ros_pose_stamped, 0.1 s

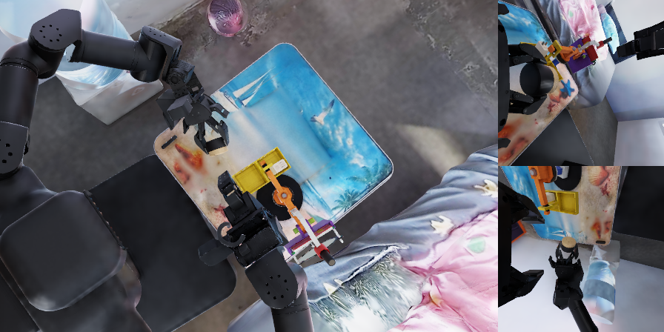R 339 -58 366, 20 69 -69, -12 72 68, 77. L 374 66 219, -17 -88 -44, -86 35 -36, 53. Camera 313 -153 1497, 7 9 -99, 78 -62 0
right_pose: {position: {x: 0.3394, y: -0.0582, z: 0.3663}, orientation: {x: -0.019, y: 0.920, z: 0.373, w: 0.119}}
right_gripper: {position: 0.0768}
left_pose: {position: {x: 0.3744, y: 0.0659, z: 0.2191}, orientation: {x: 0.391, y: -0.754, z: 0.413, w: 0.329}}
left_gripper: {position: 0.0528}

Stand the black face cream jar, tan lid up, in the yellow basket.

right_pose: {position: {x: 0.3392, y: -0.0582, z: 0.3665}, orientation: {x: -0.019, y: 0.920, z: 0.373, w: 0.118}}
right_gripper: {position: 0.0776}
left_pose: {position: {x: 0.3732, y: 0.0594, z: 0.2277}, orientation: {x: 0.388, y: -0.733, z: 0.436, w: 0.350}}
left_gripper: {position: 0.0113}
